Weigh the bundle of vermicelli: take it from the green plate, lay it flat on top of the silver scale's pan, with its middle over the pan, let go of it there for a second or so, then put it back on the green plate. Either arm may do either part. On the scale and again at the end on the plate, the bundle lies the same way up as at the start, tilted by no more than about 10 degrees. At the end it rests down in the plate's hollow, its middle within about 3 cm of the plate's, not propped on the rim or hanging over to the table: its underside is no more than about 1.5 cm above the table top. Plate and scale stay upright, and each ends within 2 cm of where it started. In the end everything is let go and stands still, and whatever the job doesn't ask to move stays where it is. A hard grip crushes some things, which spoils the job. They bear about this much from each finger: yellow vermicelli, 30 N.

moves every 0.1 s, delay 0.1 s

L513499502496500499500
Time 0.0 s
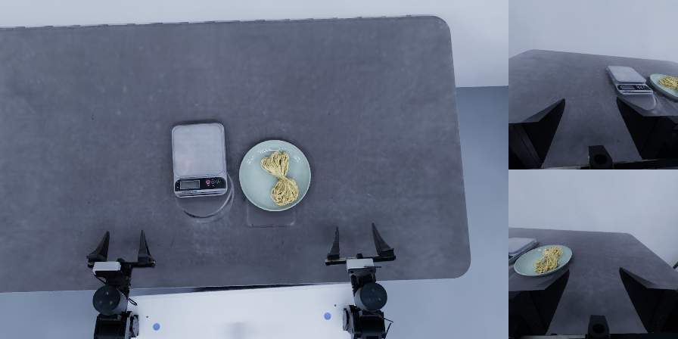C582 R564807258491525596599496510088 L416811252500529596600491503088

L526497505493499498500
L531491507492497497500
L530487509493494496500
L531489509492494496500
L532490508491495496500
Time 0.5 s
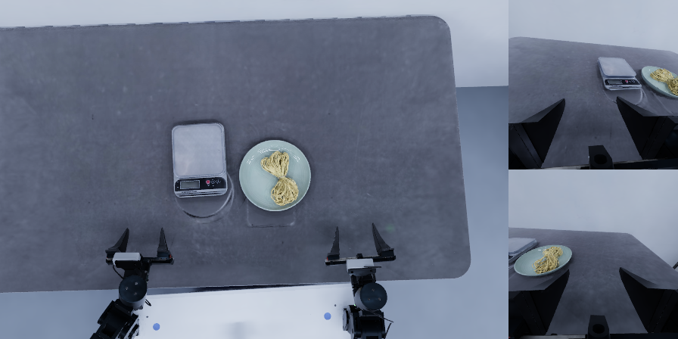C582 R564807258491525596599496510088 L430811254503543590600490502088

L533491508491495496500
L534494507490495496500
L520497504494496497500
L520497504493496497500
L527496506491497498500
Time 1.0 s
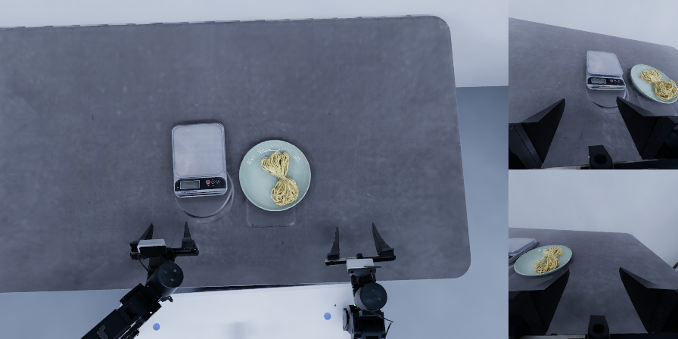C582 R564807258491525596599496510088 L446808257502557582599486507088

L535494507490497497500
L521497504493498498500
L522499503492498498500
L528499505490498499500
L537498506489498498500
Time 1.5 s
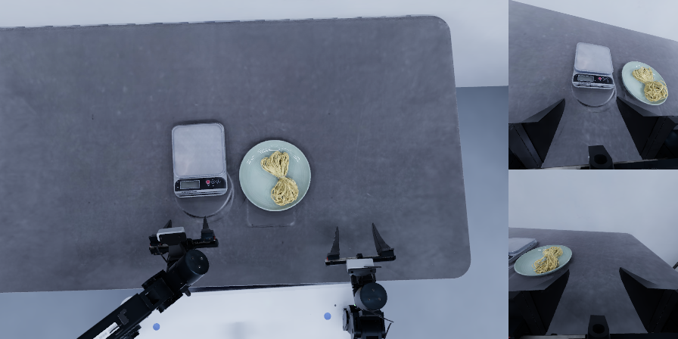C582 R564807258491525596599496510088 L461806261503568574598484511088

L522499503492498499500
L522500503492498499500
L527500505490498499500
L536500506489498498500
L522501502492498499500
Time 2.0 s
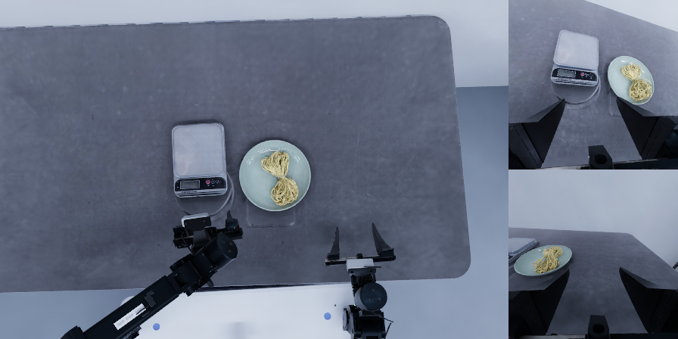C582 R564807258491525596599496510088 L474805264504576565597482515088

L521502503492498499500
L527501505490498499500
L535501507488499498500
L522503503491499500500
L521505503491499500500
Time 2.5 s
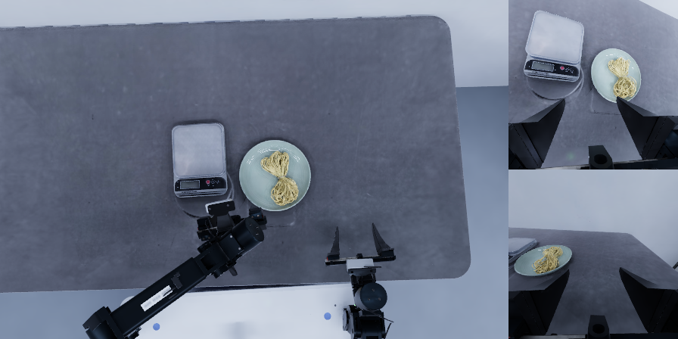C582 R564807258491525596599496510088 L489805267508585552596480519088

L527505505490498500500
L535505507489498499500
L520506503492499501500
L519509503491499501500
L523509506490498500500
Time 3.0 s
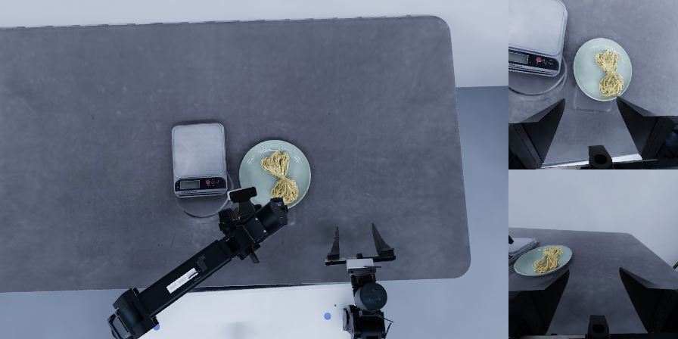C582 R564807258491525596599496510088 L502806270510590542595480522088

L524511507490498500500
L517511505491499501500
L508508503494499502500
L505511503495499502500
L504512504496499502500
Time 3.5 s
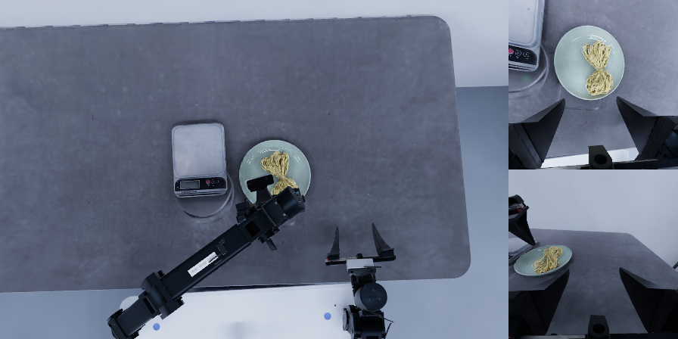C582 R564807258491525596599496510088 L512808273512594531595480525088

L504513504496499502500
L502512503496499502500
L502510503496499501500
L502510503497499501500
L502510503497499502500
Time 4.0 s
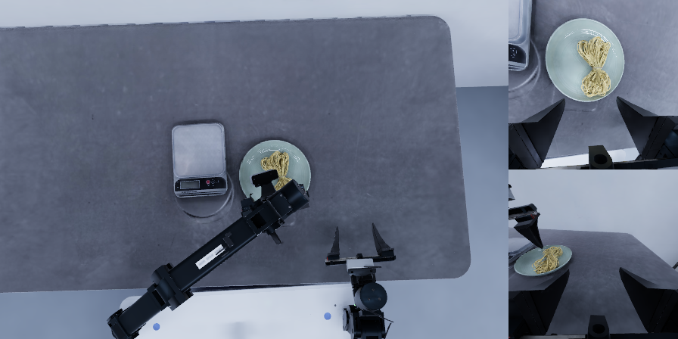C582 R564807258491525596599496510088 L515811275513596526594480526088

L502511503497499502500
L499510501497499502500
L497507501498499502500
L497505501
L497505501
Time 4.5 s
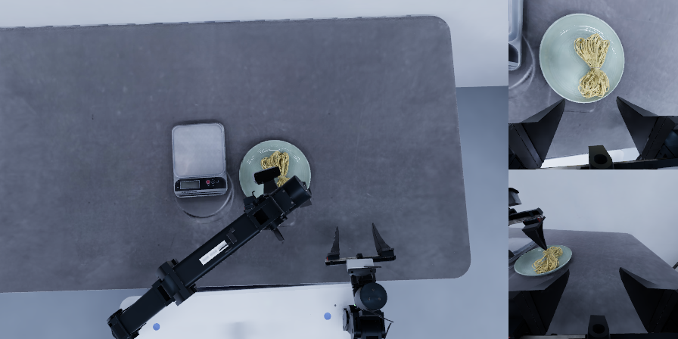C582 R564807258491525596599496510088 L516813275514596524594480527088

L497506500499499503500
L497506500
L497505500
L498502501
hold
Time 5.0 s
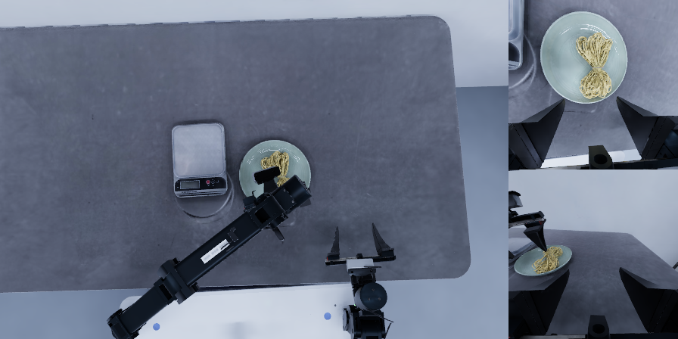C582 R564807258491525596599496510088 L516814275512597523594482528088

hold
hold
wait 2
L504508504501505500500
L508517509503510500500
L509524511503513500500
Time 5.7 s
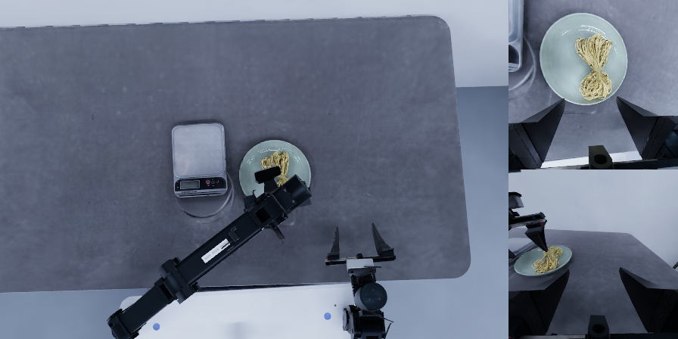C582 R564807258491525596599496510088 L516815276512596524595482525088

L508523509503513501500
L507519507502511500500
L506512504501508499500
L505510502500504499500
L504510502
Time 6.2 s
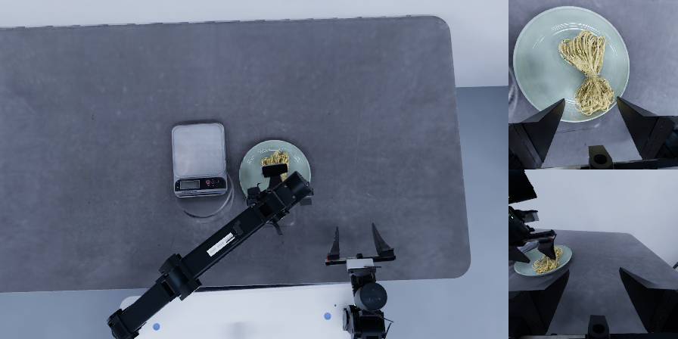C582 R564807258491525596599496510088 L518824280514596525598482511088

L504511501
L503510501
L503509501
L503509501
L503510501
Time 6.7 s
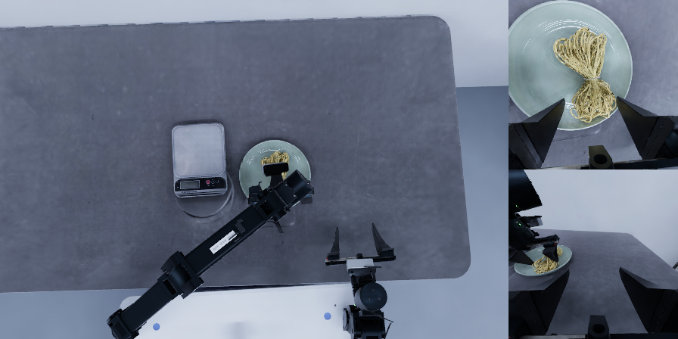C582 R564807258491525596599496510088 L519828281514596525598483511088

L502506500500502500494
L502503499500502500494
L502502499500501499487
L501502499499501499487
L501501498499501500487
